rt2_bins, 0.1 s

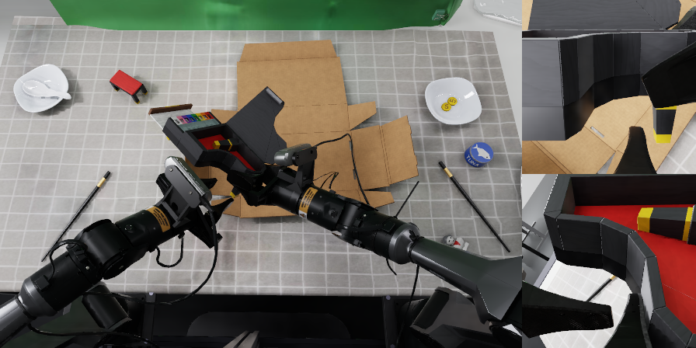R 243 47 190, 47 82 -31, 49 -54 -68, 55. L 198 91 204, 54 -57 -62, -75 -67 -4, 40. Camera 2 2 856, 34 2 -94, 2 -100 -2

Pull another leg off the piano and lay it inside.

0 128 128 128 128 128 128 152 128 128 129 128 127 127 152
